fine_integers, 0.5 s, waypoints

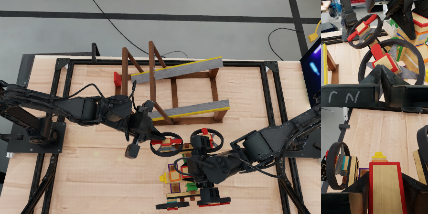R -159 -52 244, -7 68 -73, 99 11 0, 31. L -53 20 241, -24 -88 -40, -96 27 0, 0. Camera -289 24 1029, 40 0 -92, 2 -100 1
-15940,-5248,24355,-16633,-18621,-6678,3110,-5300,2038,24092,12615,-16575,8262,0

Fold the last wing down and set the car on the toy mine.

-15972,-5255,24360,-16635,-18620,-6689,1200,-5369,1883,19074,12556,-16608,8312,0
